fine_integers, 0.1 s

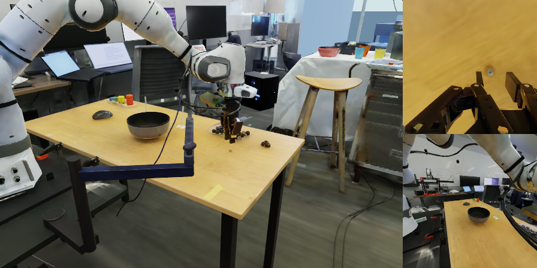R 571 -441 56, -3 -2 -100, 52 85 -3, 32. Camera -316 -940 501, 75 53 -39, 58 -81 0
57102,-44074,5614,-8397,-30028,397,3216

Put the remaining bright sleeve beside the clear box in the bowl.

57892,-44437,4510,-8317,-30287,-94,3192
